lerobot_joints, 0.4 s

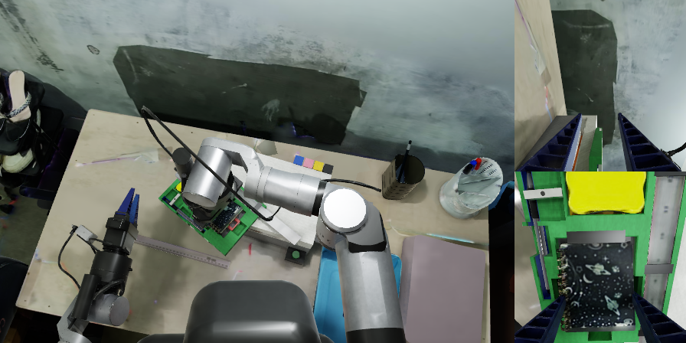R joints -97 -20 74 -71 -87 84 -67, 388 49 160, 5 6 -100, 75 -66 0, 78. L joints 10 40 -20 -101 56 -24 24, 436 266 148, 99 -16 -1, 1 0 100, 46. Camera 76 -23 1221, 36 -2 -93, -2 -100 2
{"right_j1.pos": -96.6, "right_j2.pos": -20.3, "right_j3.pos": 74.1, "right_j4.pos": -70.6, "right_j5.pos": -86.8, "right_j6.pos": 83.7, "right_j7.pos": -66.7, "right_grip.pos": 75, "left_j1.pos": 10.3, "left_j2.pos": 40.0, "left_j3.pos": -20.1, "left_j4.pos": -101.1, "left_j5.pos": 55.9, "left_j6.pos": -23.6, "left_j7.pos": 23.5, "left_grip.pos": 45}

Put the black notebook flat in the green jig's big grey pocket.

{"right_j1.pos": -96.3, "right_j2.pos": -20.1, "right_j3.pos": 74.1, "right_j4.pos": -70.7, "right_j5.pos": -86.0, "right_j6.pos": 82.1, "right_j7.pos": -66.3, "right_grip.pos": 90, "left_j1.pos": 10.3, "left_j2.pos": 40.0, "left_j3.pos": -20.1, "left_j4.pos": -101.1, "left_j5.pos": 55.9, "left_j6.pos": -23.6, "left_j7.pos": 23.5, "left_grip.pos": 43}
